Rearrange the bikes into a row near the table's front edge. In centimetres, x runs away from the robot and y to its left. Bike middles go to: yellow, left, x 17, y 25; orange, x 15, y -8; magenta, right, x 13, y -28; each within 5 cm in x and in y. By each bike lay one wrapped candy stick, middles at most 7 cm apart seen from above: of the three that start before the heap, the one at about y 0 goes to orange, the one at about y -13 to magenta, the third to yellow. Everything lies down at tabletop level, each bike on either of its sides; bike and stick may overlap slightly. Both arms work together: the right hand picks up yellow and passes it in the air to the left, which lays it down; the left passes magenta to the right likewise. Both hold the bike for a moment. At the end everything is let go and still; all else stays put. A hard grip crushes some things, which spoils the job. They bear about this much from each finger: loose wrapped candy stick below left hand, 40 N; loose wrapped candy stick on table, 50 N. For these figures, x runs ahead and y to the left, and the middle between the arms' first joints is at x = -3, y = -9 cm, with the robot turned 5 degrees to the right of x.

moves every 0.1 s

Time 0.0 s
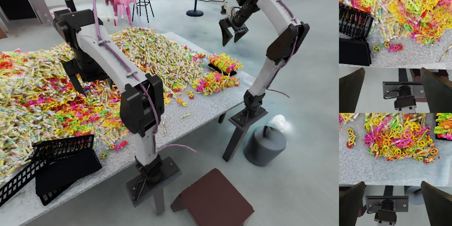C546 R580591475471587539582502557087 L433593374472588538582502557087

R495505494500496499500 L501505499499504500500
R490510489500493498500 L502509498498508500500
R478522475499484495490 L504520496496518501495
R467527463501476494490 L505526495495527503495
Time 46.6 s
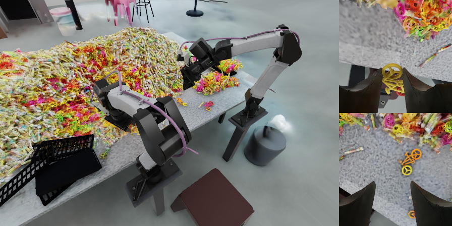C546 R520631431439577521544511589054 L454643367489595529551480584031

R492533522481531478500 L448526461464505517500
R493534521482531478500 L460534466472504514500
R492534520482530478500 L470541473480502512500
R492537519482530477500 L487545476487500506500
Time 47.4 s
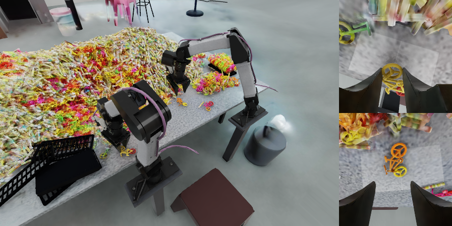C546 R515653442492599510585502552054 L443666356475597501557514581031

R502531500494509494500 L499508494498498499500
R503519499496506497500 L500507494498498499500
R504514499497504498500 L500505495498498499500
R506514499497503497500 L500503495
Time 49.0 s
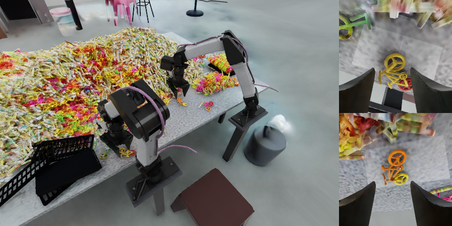C546 R515659442495600506588501547054 L445666353480598495558516580055

R502502499 L490437513503498503500
R502502499 L506440531507507504495
R502502499 L528456541508516502495
R502502499 L552478544505523497490
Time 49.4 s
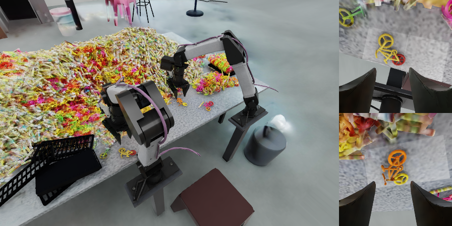C546 R515659442496600506588501547054 L451652361479598499570516570049

R502501499 L561488544505525495493
R501501500 L564492546505525493490
L567494545504525492494
L568496545503525491490
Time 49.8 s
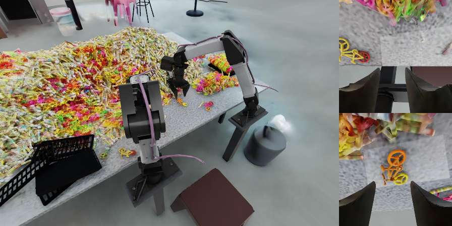C546 R515659442496600506588501547054 L472651374485599507591511540037

L570497545502525490493
L560507540503521491493
L551518534502517492500
L530520518500509494500
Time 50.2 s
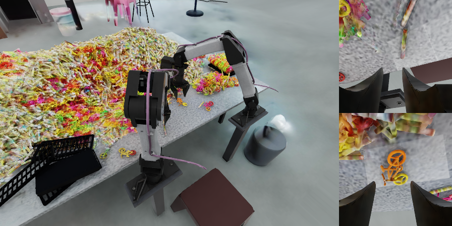C546 R515659442496600506588501547054 L490656386495599511599504515030

L515517510500504496500
L506507506501500497500
L503504500
L503503496
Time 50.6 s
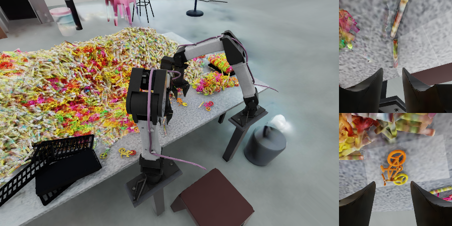C546 R516659442496600506588501547054 L492658389496599513599502513030

L503503496
L503503496
L503503496
L503503497
L503503497
L502502497
L502502497
L502501498
L502501498
L502501498
L502501498
L502501498
L502501498
L502501498
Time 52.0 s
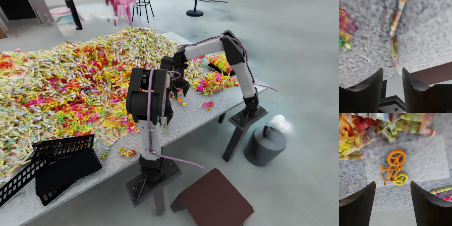C546 R516659442496600506588501547054 L493659388497599512599501513030

L501501498
hold
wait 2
R500504499 L501505498502500499500
R499508498499500500500 L501509497505501499500
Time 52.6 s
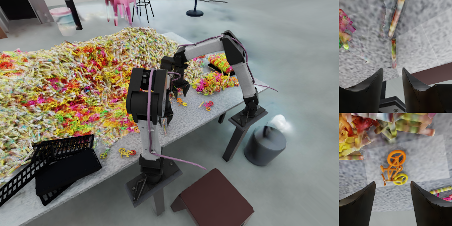C546 R516659442496600506588500547054 L493661388498599512599501513030

R500514498 L501512498505501499500
R499517498 L501509500505501500500
R499516498 L502505503505501500500
R499513498 L501504502504500500500
